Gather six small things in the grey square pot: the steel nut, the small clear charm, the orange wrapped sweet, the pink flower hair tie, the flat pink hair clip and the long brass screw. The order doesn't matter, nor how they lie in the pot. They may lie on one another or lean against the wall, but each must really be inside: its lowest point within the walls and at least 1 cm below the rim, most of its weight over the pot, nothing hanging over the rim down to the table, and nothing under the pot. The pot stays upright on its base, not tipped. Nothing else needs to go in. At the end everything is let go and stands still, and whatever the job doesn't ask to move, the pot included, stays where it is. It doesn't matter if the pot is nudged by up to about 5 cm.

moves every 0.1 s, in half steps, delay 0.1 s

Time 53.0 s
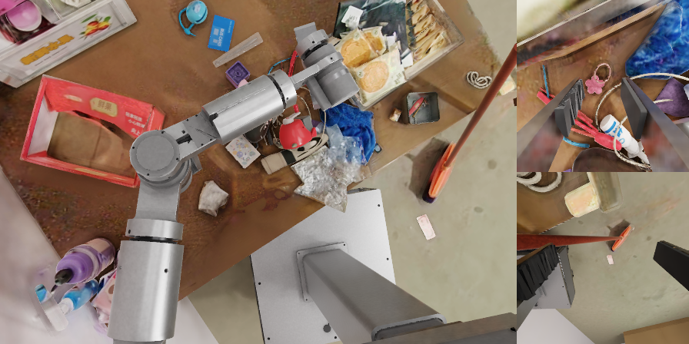C585 R699723302500600497598500518096e716705252 L554728314527596507525500403036e472649258

L496502501
hold
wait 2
L502512502
L504524503
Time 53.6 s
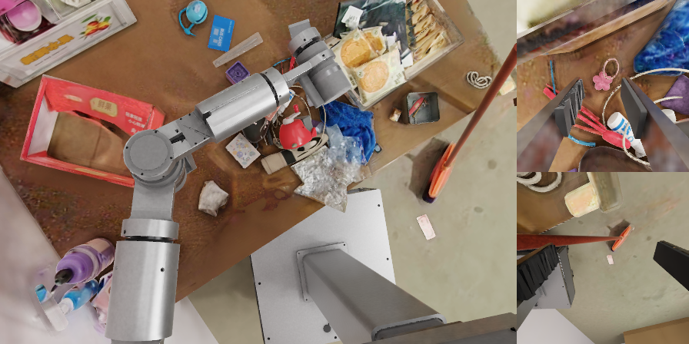C585 R699723302500600497598500518096e716705252 L553729314527596507525500403036e471649258

L504528499
L504526499
L504526501
L504528501
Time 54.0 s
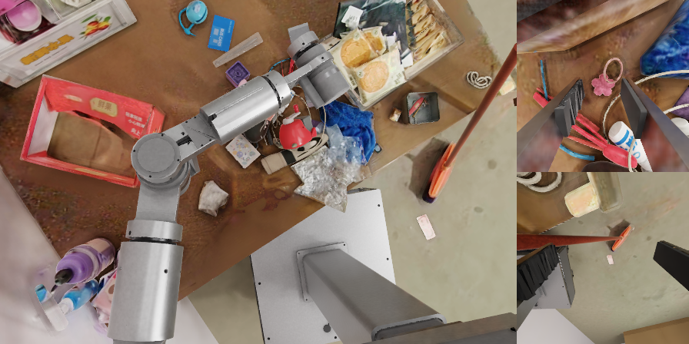C585 R699723302500600497598500518096e716705252 L554735314527596507525500403036e473652257

L504522501
L502516500
L500514498
L500512498
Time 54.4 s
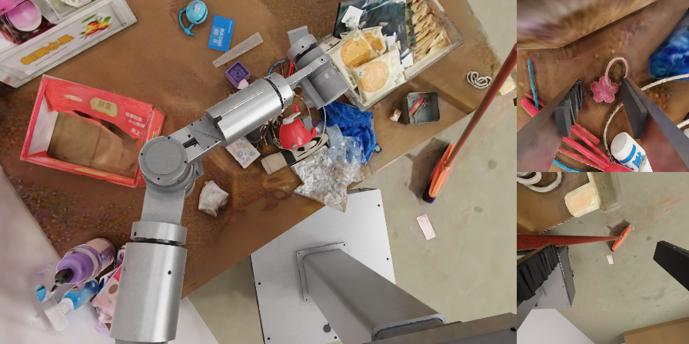C585 R699723302500600497598500518096e716705252 L555739314527596507525500403036e475654256

L500508500
L500504500500500500495
L500502500500500500495
L500500500500500502493
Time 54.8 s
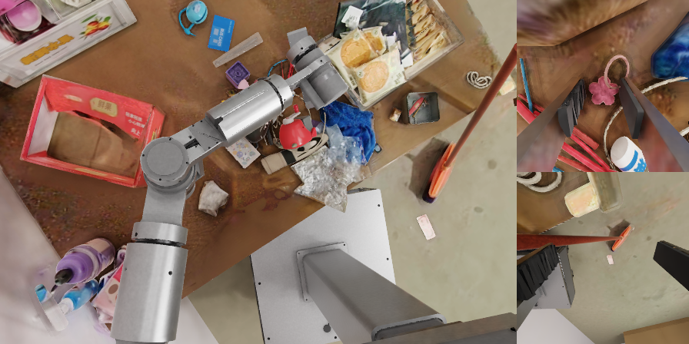C585 R699723302500600497598500518096e716705252 L554740315527596507526500403032e476654255

L500500498500500502493
L502500498500500500493
L500500500500500500493
L500500500500500500493
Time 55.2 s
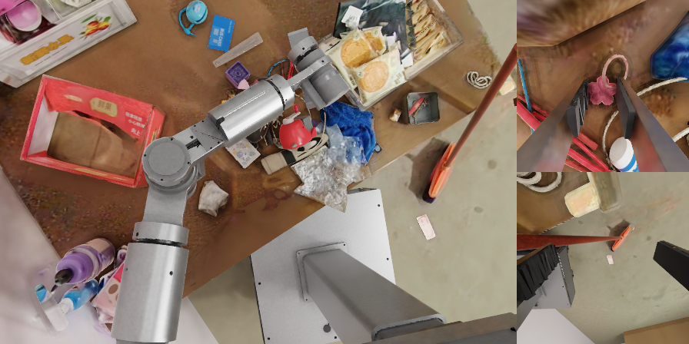C585 R699723302500600497598500518096e716705252 L555740314526596507525500403025e476654255

L500500500500500500495
L500500500500500500495
L500488500500500500507
L500476500
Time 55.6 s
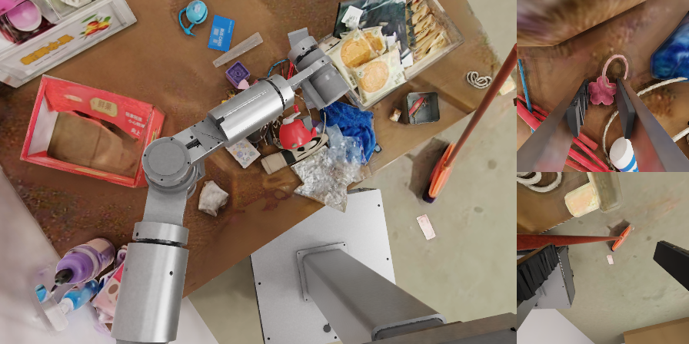C585 R699723302500600497598500518096e716705252 L555739314526596507525500403025e476653256

L500472502
L500472502
L502472500
L502472500
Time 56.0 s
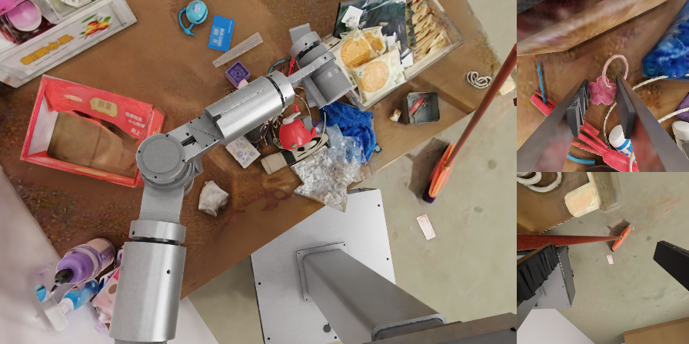C585 R699723302500600497598500518096e716705252 L555733314526596507525500403025e474651257

L500472500
L500474502
L500484502
L500494500
